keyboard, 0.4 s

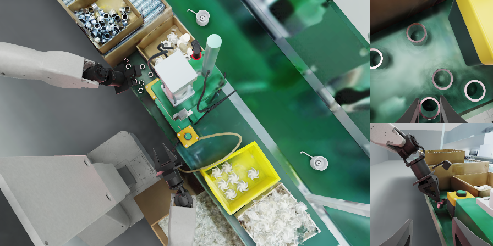R -102 1006 14, -43 -15 89, 90 1 44, 39. L -218 1099 296, 48 87 12, 25 0 -97, 20. Camera 1117, -1 99 11, 100 1 0

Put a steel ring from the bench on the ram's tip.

L> a8 r28 w2 x20
